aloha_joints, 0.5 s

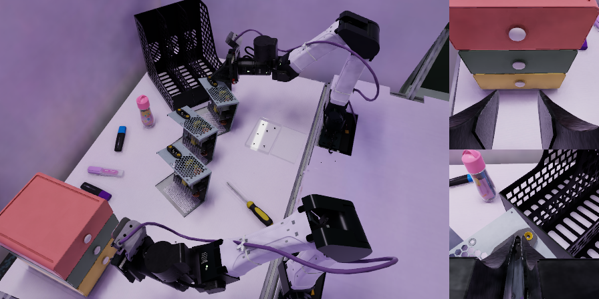R joints 5 85 37 42 -6 8, 438 -241 168, 97 19 -11, 18 -97 -15, 5. L joints 27 79 44 23 31 6, 404 421 201, 98 -7 -18, -7 -100 0, 38. Camera 84 595 942, 21 -57 -80, -94 -35 0
[0.478, 1.377, 0.763, 0.399, 0.548, 0.104, 0.46, 0.091, 1.491, 0.638, 0.739, -0.103, 0.142, 0.06]

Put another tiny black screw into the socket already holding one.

[0.478, 1.377, 0.763, 0.399, 0.548, 0.104, 0.46, 0.089, 1.483, 0.655, 0.769, -0.063, 0.154, 0.01]
